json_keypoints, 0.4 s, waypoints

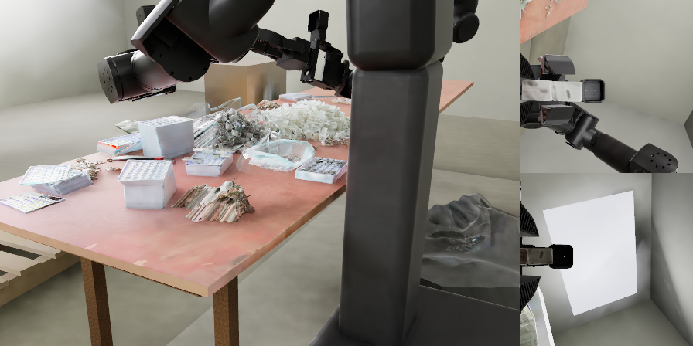R 317 -28 330, 53 77 36, 84 -46 -27, 34. L 335 21 301, -43 -89 15, -85 46 28, 17. Camera -284 979 391, 47 -82 -31, -87 -50 0
{"right": {"points": [252.9, -120.0, 286.3, 294.2, -15.8, 336.9, 339.6, -40.5, 322.3]}, "left": {"points": [386.9, 127.5, 282.7, 319.4, 29.3, 305.9, 350.8, 12.3, 295.6]}}

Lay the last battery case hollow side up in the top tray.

{"right": {"points": [267.7, -96.5, 288.4, 308.4, 8.2, 338.5, 354.1, -16.6, 324.2]}, "left": {"points": [387.4, 127.7, 283.1, 322.2, 28.3, 305.6, 349.0, 13.8, 296.8]}}
